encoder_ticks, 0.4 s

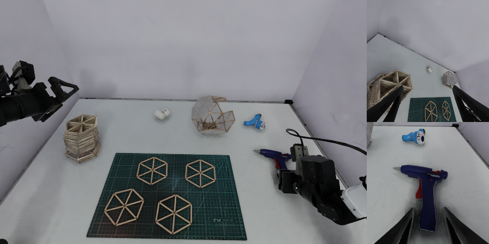R joints 16 91 12 40 15 11, 311 -357 16, 79 -5 -61, -4 -100 3, 55. L joints 3 70 49 0 22 -36, 396 358 261, 88 -33 -34, -4 -76 65, 94. Camera -86 4 589, 76 0 -65, 2 -100 2
2235,3086,2182,2502,2221,2175,55,2084,2840,2601,2045,2304,1643,94

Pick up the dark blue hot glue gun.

2228,3092,2179,2526,2204,2175,14,2084,2840,2601,2045,2304,1643,94
